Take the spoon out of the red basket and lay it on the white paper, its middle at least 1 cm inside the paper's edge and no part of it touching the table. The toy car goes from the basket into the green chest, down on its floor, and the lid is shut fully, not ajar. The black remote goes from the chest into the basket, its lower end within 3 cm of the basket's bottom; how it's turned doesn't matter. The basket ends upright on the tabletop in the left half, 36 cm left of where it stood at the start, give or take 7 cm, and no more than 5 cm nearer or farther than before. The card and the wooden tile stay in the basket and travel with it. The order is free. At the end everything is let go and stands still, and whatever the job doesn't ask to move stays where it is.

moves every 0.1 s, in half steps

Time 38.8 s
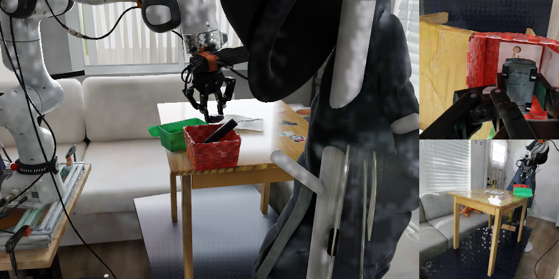C522 R499583489516599501408515465034e378511535

hold
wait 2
R497500508502508500490
R493500513502514502490
R483502526502528502490
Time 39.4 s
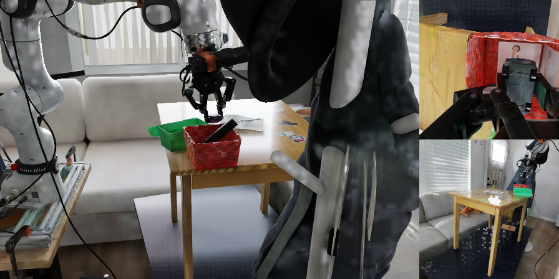C522 R499583489515599502406515469034e378511535

R476502538502538504490
R468502551502546504490
R460502556501550506490
R452502555499552506490
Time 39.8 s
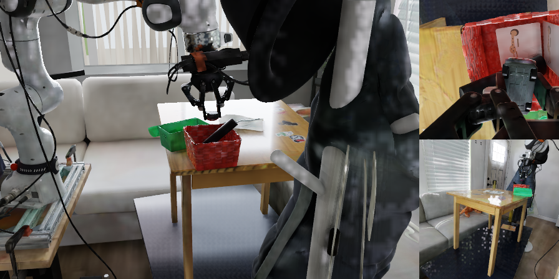C522 R497583496513599502401514491034e376510537

R448502553497552508490
R446502551497552508490
R446504551497552508490
R447504549497554508490
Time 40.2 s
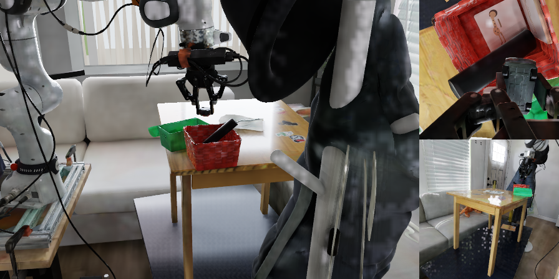C522 R492583503510599502402509518034e372509539

R447506547495554508490
R449506547495554506490
R449506547495554506490
R449506547495552506490
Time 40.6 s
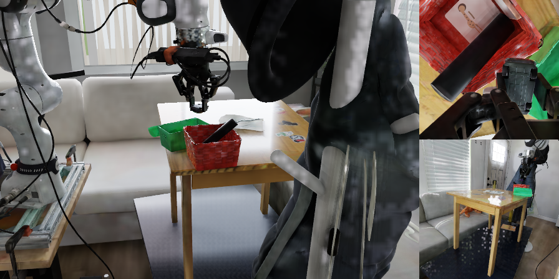C522 R488583511506600501410505544034e368508542

R447504545495552508490
R447506545495552508490
R449506543495554508490
R451516543495554506490
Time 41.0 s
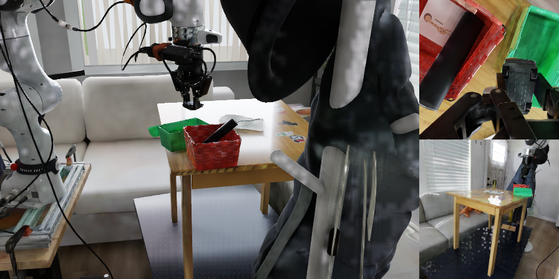C522 R483584518502600502425501566034e364507544

R451522543495554506490
R456550536495546506490
R461572530496538504490
R472564517496524502490
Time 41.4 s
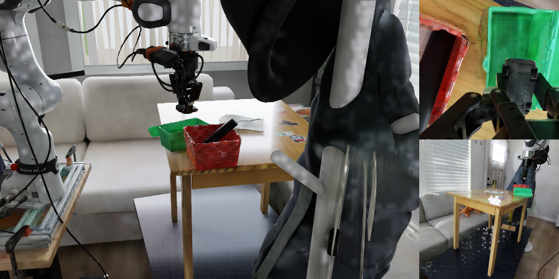C522 R478590523498600502442497581034e362507545

R483568508494514497490
R492564501494506495490
R496562500495504493490
R498552500494502495490
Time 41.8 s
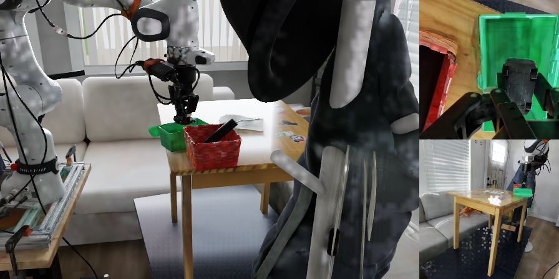C522 R476598524498600502445497584034e362507546

R500546500494502495490
R502540500494500495490
R504538500494500495490
R504536500494500495490
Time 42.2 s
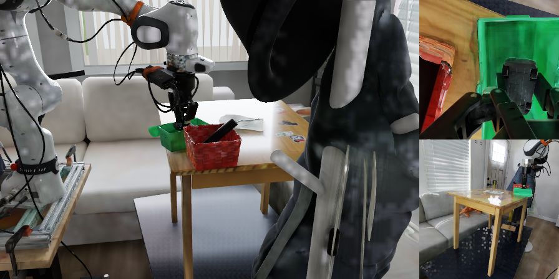C522 R476603524498600502446497584034e362507545

R504528500494500495490
R504526500494500495490
R504526500494500495490
R504528500494500495490
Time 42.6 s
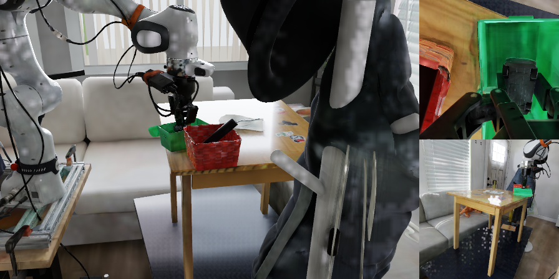C522 R476605524498600502446497584034e363507545

R504528500494500495490
R504522500494500495490
R504518502494500495490
R504512502494500495514
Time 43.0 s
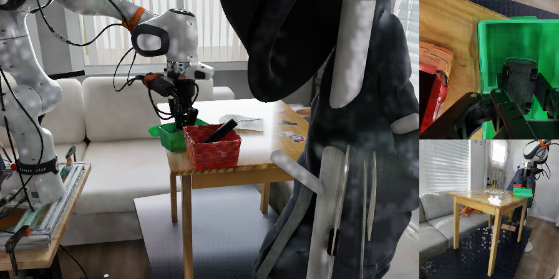C522 R476607524498600502446497584034e364507545

R504510502494500495507
R504510500494500495507
R502510500494500495500
R502510500494500497500
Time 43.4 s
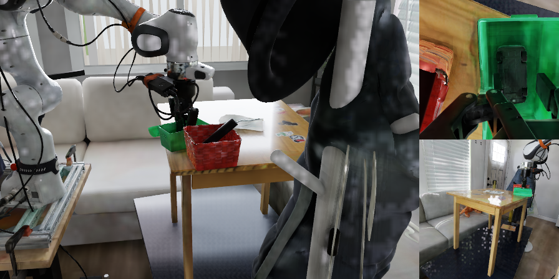C522 R476608524499600502446498584040e364507545

R500510500
R500508500
R500506498
R500506498
R500506498
R500506498
R500506498
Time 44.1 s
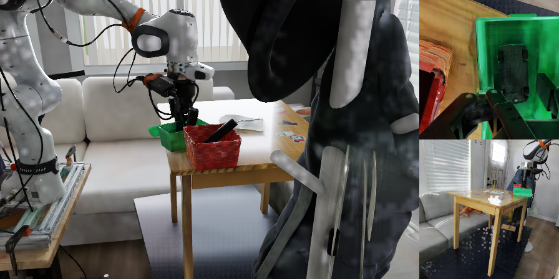C522 R476608524499600501446498584040e364507545

R500506498
R498506498
hold
hold
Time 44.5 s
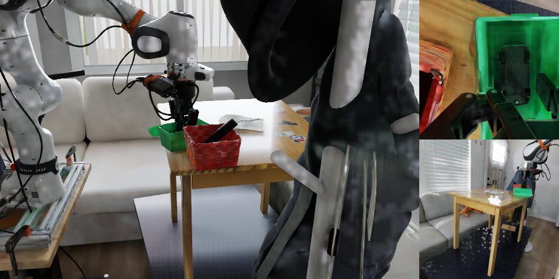C522 R476609524499600499446500584040e363507545

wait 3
R498474500
R498450500
R500420496
R501394494
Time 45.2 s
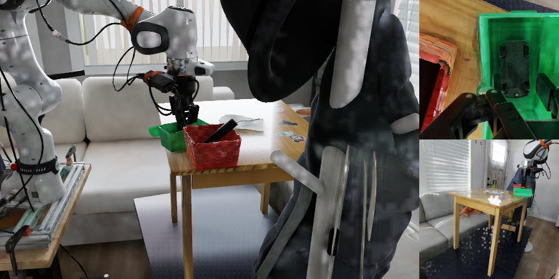C522 R477604524501600499446501584040e362507545

R509368471
R520350448502504502500
R544378404502512502500
R564416370502522504500
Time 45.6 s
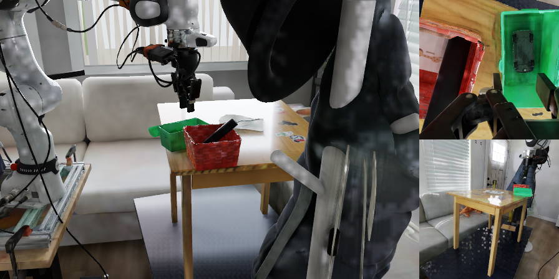C522 R480584516503600497449504586040e362507545

R583462346501528506500
R598496333503532508500
R604514338503534508500
R603520346503532508500
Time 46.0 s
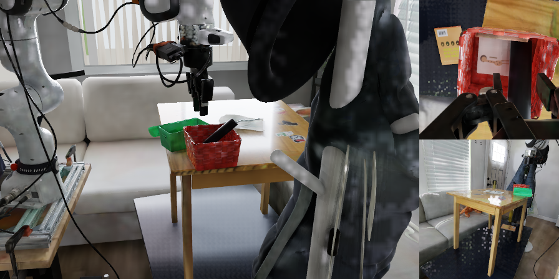C522 R492581492503600496464505593040e375510537

R580532388503524506500
R556542428503516506500
R532532465503508506500
R517514488504504504500
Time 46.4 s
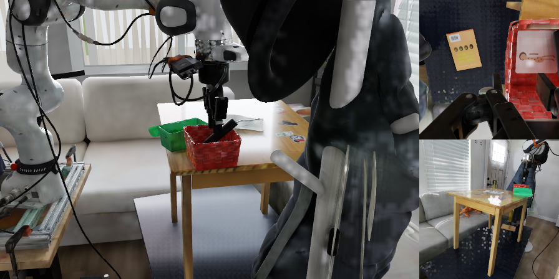C522 R499588481501600497472504596040e387515531

R511498495
R504492496
R502492498
R500496498
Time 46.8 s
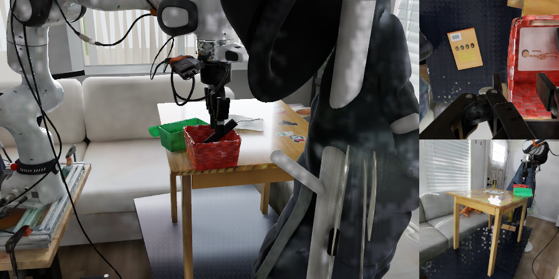C522 R500587481502600496473504596040e388516530

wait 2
R502520496502496504500
R504542496502492504500
R507566495502492504500
R507584495502490502500
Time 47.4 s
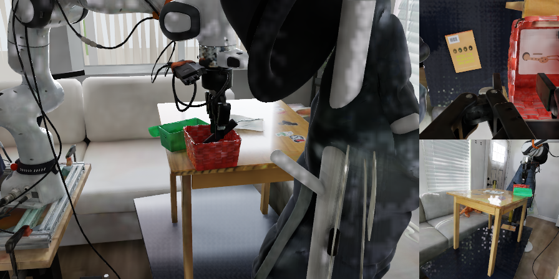C522 R501592481500600497472503596040e390517530

R507580495500490500500
R502568496500490500500
R498542496500492498500
R498520498500492498500
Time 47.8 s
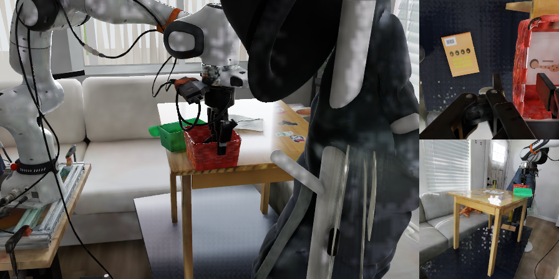C522 R502602480499600498471502596040e392518528

R496508498498494496460
R496504498498494496460
R496504498498494498462
R494504497500494498471
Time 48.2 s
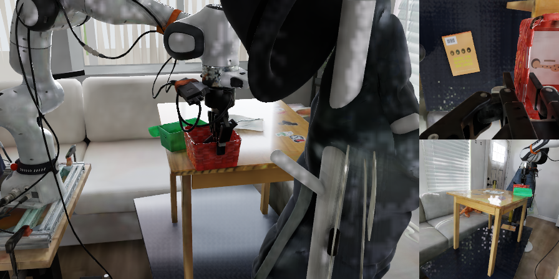C522 R502602480499600498471502596015e392518528

R494502499500494498481
R494502499500494498490
R494502499500494498494
R494502499500494498495
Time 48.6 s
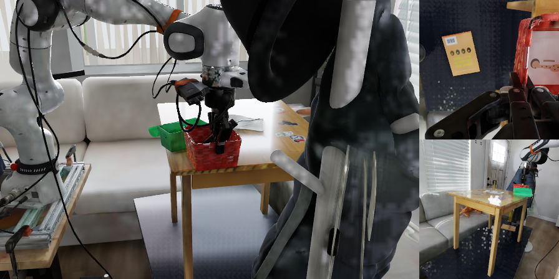C522 R502602480499600498471502596006e392518528

R494502499500494498495
R494502499
R494502499
R494502499
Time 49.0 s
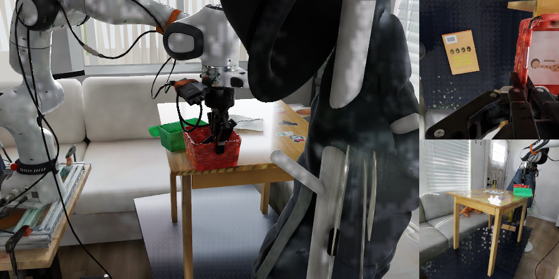C522 R502602480500600497469503595005e392518529

R494502499
R494486499
R496468502
R498434502
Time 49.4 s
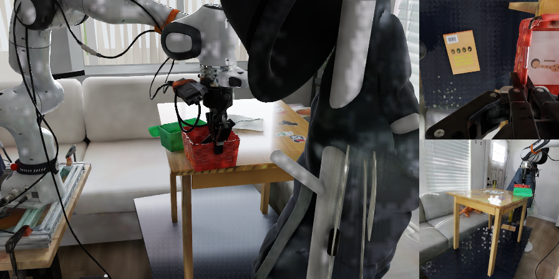C522 R501601479501600497468503595005e391517529

R499400506
R501374508
R503362508
R505378507
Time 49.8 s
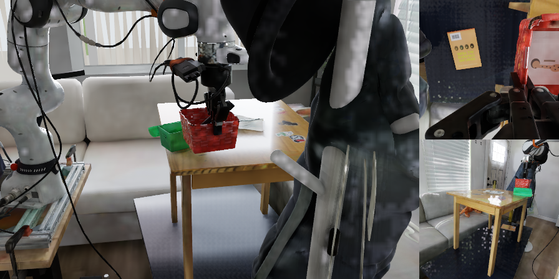C522 R500586479501600496468504595005e389516530

R507400507
R509438507
R509466507
R509484507
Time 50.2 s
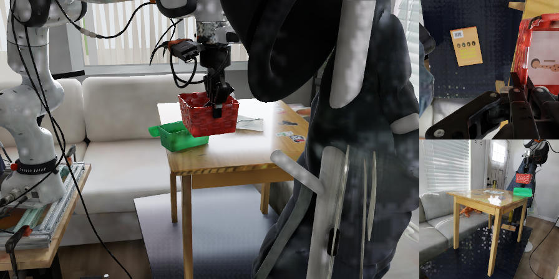C522 R500577479502600496468504595005e388516530

R511490507
R511490507
R511490507
R511490507
R511490507
R511490507
R511490507
R513488505
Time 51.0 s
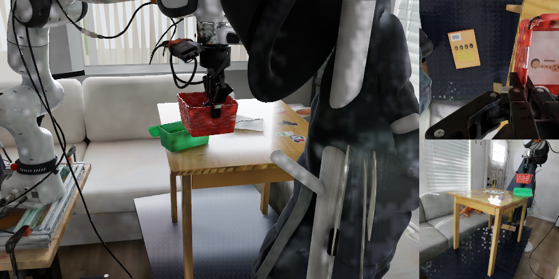C522 R499578480500600497468503595005e389516529

R516488504
R514486501
R510490501
R506492501
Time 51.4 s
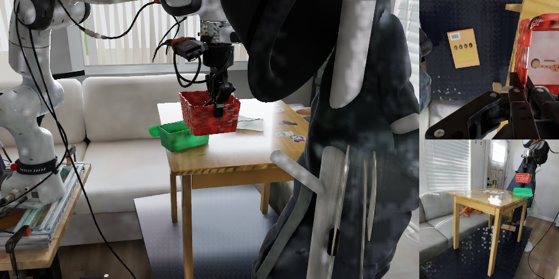C522 R501577480499600497468502595005e391517529

R504492502
R502492502
R502492502
R502492504
R502494504
R502494504
R502494502
R502494502
R502494502
R502494502
R499494524500500498495
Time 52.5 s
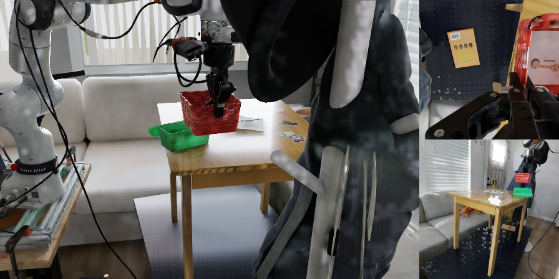C522 R501577480499600498468502595005e391517529

R497494546500498498495
R493494586500494498495
R486494617500492498495
R474494646498492498495
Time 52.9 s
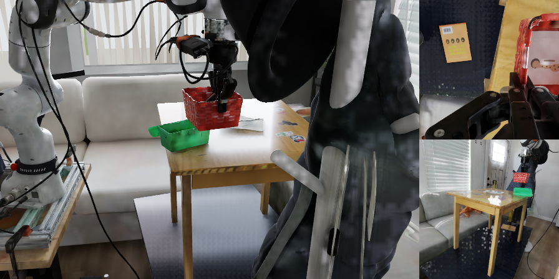C522 R503576491499600499463501593005e390516532

R467496663498492498495
R462498667496490498495
R460500665496490496495
R463504659496490496495
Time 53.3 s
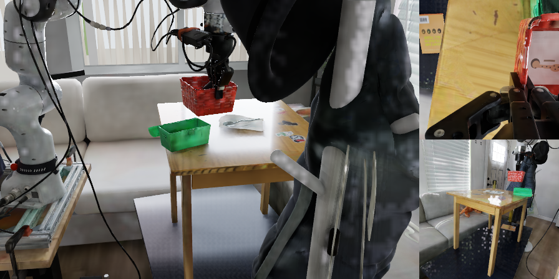C522 R501575517498600499456500590005e384513538

R463504655497492494495
R466506653497492494495
R468506653497492494495
R470506654497490494495
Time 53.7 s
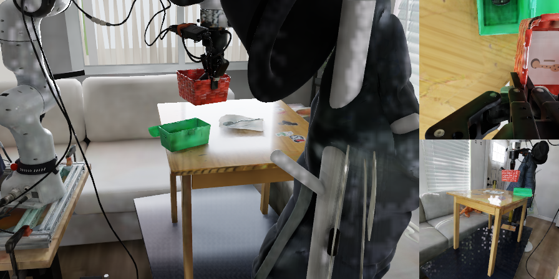C522 R498575542498600499449500586005e379511544

R472506654497490494495
R474506652499494494495
R476504652499496494495
R478526634499500494495
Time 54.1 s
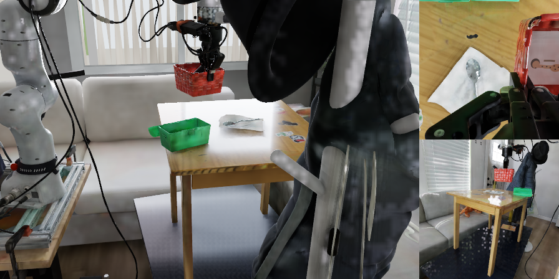C522 R495576567498600498444500583005e378510548

R481548619499502494495
R488580573499504494495
R494604536499504494495
R500614504497506494495
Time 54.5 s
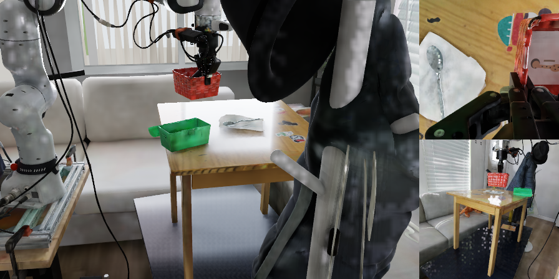C522 R493585581499600499443500582005e378510550

R499612490496506496495
R499590488496504496495
R497568488497504494495
R499548488495504491495
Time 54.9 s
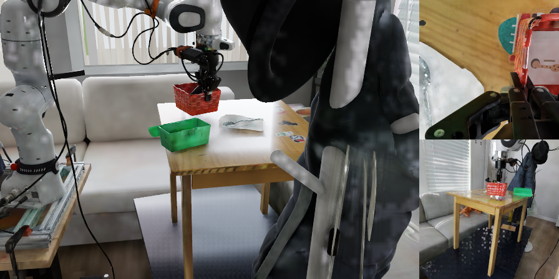C522 R494599581498600500444499583005e380511550

R499538486495504491495
R498524486495504493495
R498516486495502493495
R499510486495502493495
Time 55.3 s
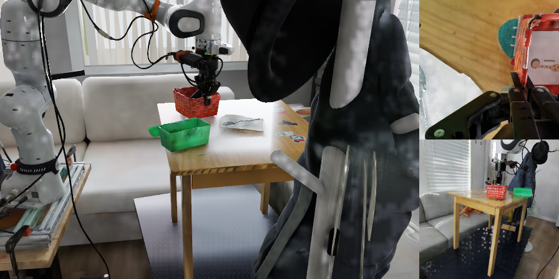C522 R493602581498600500444499583005e380511550

R501508486495502493495
R501508486495502493495
R501508486495502493495
R501506486495502493527
R501508486495502493527
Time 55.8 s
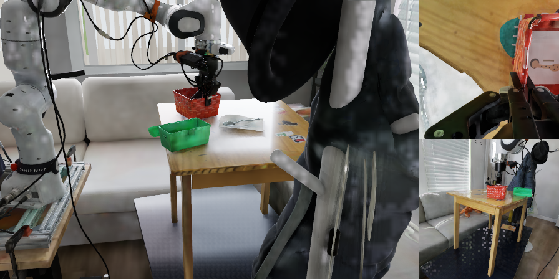C522 R494602581498600500444499583011e380511550

R499506486495504493525
R497506488495504493516
R495506487494502495508
R495506487496502496500
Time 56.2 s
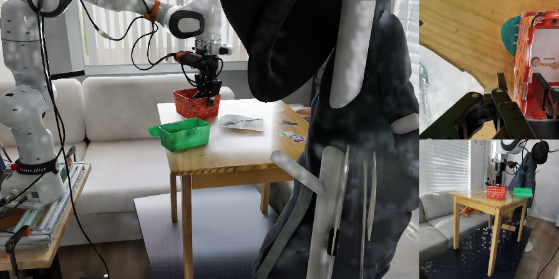C522 R494602581499600499444500583032e380511550

R493506487496502496500
R493506487496502496500
R493506487496502496500
R493504487496502496500
R493504487496502496500
R493502489
R493500489
